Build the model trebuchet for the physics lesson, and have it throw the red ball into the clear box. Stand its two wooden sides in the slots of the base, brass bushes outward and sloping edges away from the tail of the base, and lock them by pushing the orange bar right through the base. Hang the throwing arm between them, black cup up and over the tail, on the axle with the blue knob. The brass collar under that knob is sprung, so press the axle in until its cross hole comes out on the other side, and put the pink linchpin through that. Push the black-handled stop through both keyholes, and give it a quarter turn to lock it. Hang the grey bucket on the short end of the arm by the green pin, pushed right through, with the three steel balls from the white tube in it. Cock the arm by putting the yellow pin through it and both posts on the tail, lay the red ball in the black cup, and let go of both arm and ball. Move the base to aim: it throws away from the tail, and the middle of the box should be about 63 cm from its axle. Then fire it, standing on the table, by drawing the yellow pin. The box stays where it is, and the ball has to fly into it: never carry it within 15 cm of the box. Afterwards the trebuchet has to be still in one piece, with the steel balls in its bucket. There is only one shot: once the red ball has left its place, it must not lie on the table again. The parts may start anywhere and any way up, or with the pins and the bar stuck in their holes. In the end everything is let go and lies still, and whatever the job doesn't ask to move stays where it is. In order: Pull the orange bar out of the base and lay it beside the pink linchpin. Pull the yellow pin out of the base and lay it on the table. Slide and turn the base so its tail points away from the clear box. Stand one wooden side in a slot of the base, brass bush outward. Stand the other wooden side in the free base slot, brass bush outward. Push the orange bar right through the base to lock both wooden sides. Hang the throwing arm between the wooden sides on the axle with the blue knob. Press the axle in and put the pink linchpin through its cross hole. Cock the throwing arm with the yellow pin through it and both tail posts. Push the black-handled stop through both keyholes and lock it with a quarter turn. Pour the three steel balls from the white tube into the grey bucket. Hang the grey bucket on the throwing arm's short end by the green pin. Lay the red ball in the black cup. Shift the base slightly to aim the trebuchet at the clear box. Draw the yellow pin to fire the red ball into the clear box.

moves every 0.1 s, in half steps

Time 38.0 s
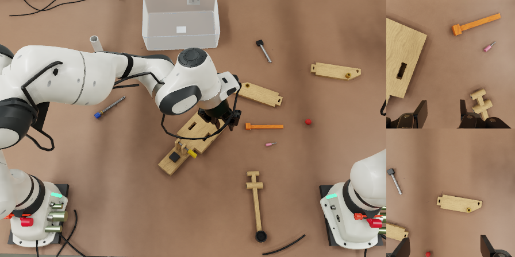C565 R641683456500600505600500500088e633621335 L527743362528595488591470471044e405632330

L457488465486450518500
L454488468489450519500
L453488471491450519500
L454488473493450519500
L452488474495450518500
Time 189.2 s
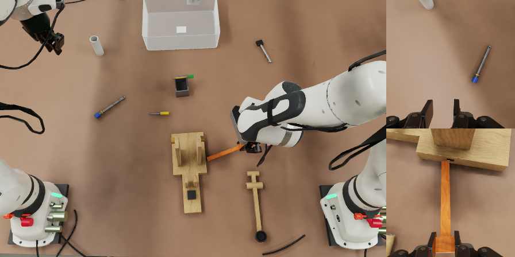C565 R543776359469595491474500596026e607621318 L388710417500600500590500457030e347621304

R500498500
hold
hold
hold
hold
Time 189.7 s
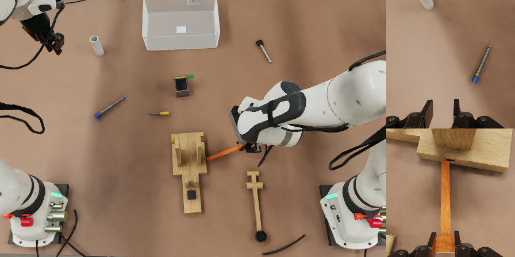C565 R543776359470595491473500596026e607621318 L388710417500600500590500457030e347621304

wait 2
R503502496
R503502496
R503502496
R503502496
R503502496
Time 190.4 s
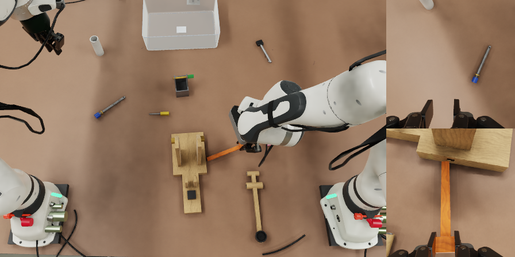C565 R543776359470595491472500596026e607621318 L388710417500600500590500457030e347621304

R503502496
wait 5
R498498501
hold
R494498501
R491498500
R489498501
R487498500
R485498501
R483498501
R483500501
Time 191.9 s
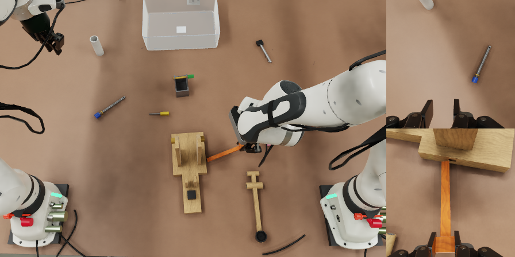C565 R543776359470595490472501596026e607621318 L388710417500600500590500457030e347621304

R482500500
R485502501
R487502500
R488502499
R488504499
R488504499
R491504500
R491504500
R491504500
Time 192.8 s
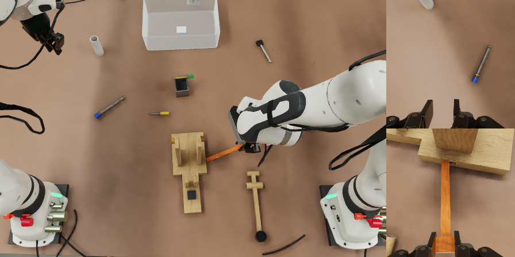C565 R542776359469595490472501596026e607621318 L388710417500600500590500457030e347621304

R491504500
R492502502
R492500502
R492498502
R491496500
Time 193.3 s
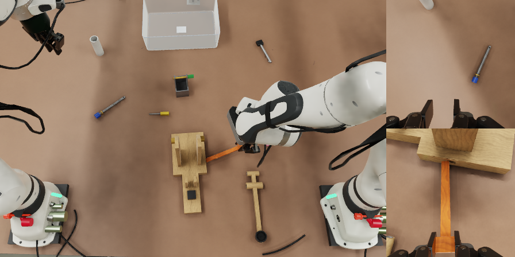C565 R542776359470595490472501596026e606621318 L388710417500600500590500457030e347621304

R493496499
R491496500
R491492500
R491490500
R491486500
R491482500
R490480502
R489480505
R489480510
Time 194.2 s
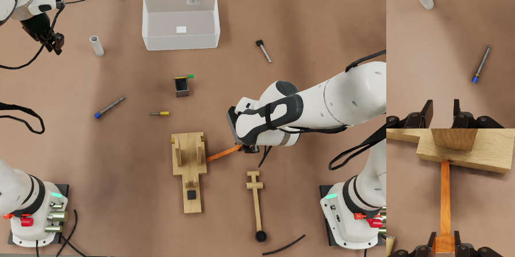C565 R542776359472595490472501596026e606621318 L388710417500600500590500457030e347621304

R491480513
R490480516
R490480520
R489480523
R490480525
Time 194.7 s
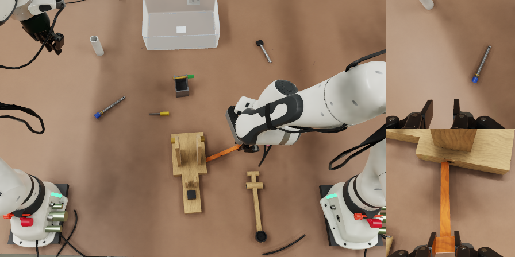C565 R541776359472595490471501596026e606621318 L388710417500600500590500457030e347621304

R492486526500502509490
R493492528497504512490
R494500525497502517490
R497508526497502521490
R496516524497502526490
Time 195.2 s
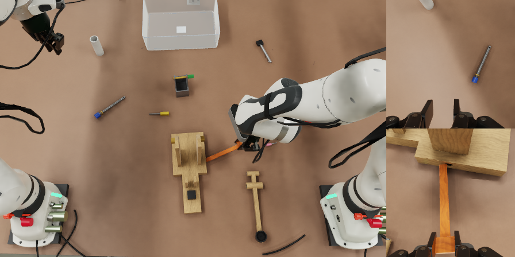C565 R541777360465593488472502596026e605622319 L388710417500600500590500457030e347621304

R498522523497500526490
R494522520497502526490
R493522519499504525490
R491514509500510518490
R490506502501514513490
